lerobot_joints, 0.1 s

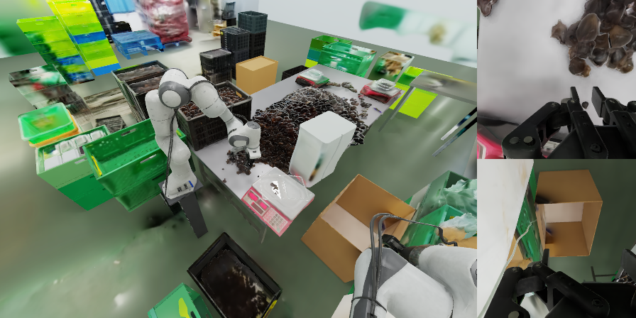R joints 3 -63 9 -160 5 125 7, 345 -440 399, 48 2 -88, 0 100 2, 87. L joints 5 2 -34 -149 2 151 39, 384 302 90, 0 1 -100, 94 34 0, 24. Camera -131 -254 994, 40 54 -74, 80 -60 0
{"right_j1.pos": 3.4, "right_j2.pos": -63.4, "right_j3.pos": 8.7, "right_j4.pos": -160.0, "right_j5.pos": 4.6, "right_j6.pos": 125.5, "right_j7.pos": 6.8, "right_grip.pos": 99, "left_j1.pos": 5.4, "left_j2.pos": 2.2, "left_j3.pos": -33.9, "left_j4.pos": -149.5, "left_j5.pos": 2.0, "left_j6.pos": 150.8, "left_j7.pos": 38.6, "left_grip.pos": 27}

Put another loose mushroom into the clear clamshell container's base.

{"right_j1.pos": 3.4, "right_j2.pos": -63.4, "right_j3.pos": 8.7, "right_j4.pos": -160.0, "right_j5.pos": 4.6, "right_j6.pos": 125.5, "right_j7.pos": 6.8, "right_grip.pos": 100, "left_j1.pos": 5.5, "left_j2.pos": 4.2, "left_j3.pos": -33.7, "left_j4.pos": -148.6, "left_j5.pos": 2.2, "left_j6.pos": 151.9, "left_j7.pos": 39.8, "left_grip.pos": 27}
